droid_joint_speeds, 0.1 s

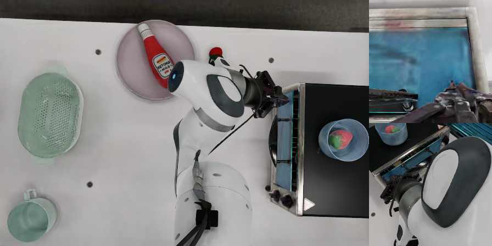R joints 0 34 -7 -106 -64 121 -48, 604 -287 176, -2 -80 -61, 100 -4 1, 0. Camera 499 29 1055, 4 -3 -100, 2 -100 3

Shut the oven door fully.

[-0.03, 0.01, -0.02, 0.01, -0.02, 0.04, -0.01, 1.00]
